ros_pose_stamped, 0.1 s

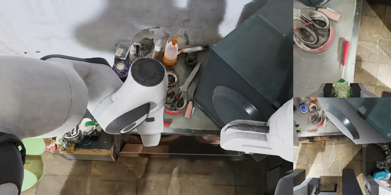R 344 -244 352, -1 0 -100, -1 -100 0, 56. L 479 0 82, 1 1 -100, -98 -21 -1, 20. Camera 189 -31 959, 36 4 -93, 11 -99 0
right_pose: {position: {x: 0.3444, y: -0.2440, z: 0.3519}, orientation: {x: 1.000, y: -0.003, z: -0.004, w: 0.000}}
right_gripper: {position: 0.0560}
left_pose: {position: {x: 0.4788, y: 0.0000, z: 0.0821}, orientation: {x: -0.777, y: 0.629, z: -0.001, w: 0.005}}
left_gripper: {position: 0.0201}

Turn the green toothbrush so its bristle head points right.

right_pose: {position: {x: 0.3447, y: -0.2443, z: 0.3521}, orientation: {x: 1.000, y: -0.004, z: -0.004, w: 0.000}}
right_gripper: {position: 0.0564}
left_pose: {position: {x: 0.5096, y: -0.0061, z: 0.0584}, orientation: {x: -0.743, y: 0.669, z: 0.001, w: 0.001}}
left_gripper: {position: 0.0094}
